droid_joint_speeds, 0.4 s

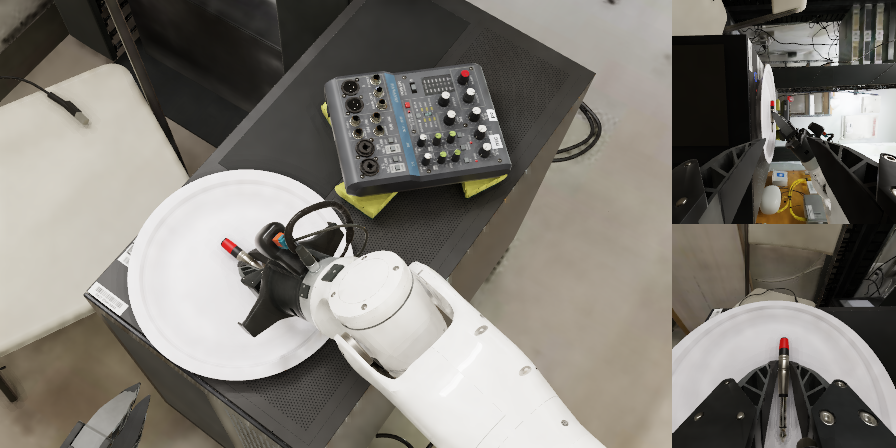R joints -77 -82 57 -71 4 28 11, 491 30 20, 60 47 -65, 63 -78 2, 12. L joints 104 -67 -81 -63 -83 32 -53, 348 171 58, 75 -66 -1, 1 -1 100, 50. Camera 111 16 902, 42 -9 -90, -21 -98 0

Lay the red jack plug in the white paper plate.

[0.00, -0.02, 0.00, 0.03, 0.00, -0.02, -0.02, 0.65, 0.00, 0.00, 0.00, 0.00, 0.00, 0.00, 0.00, 0.37]
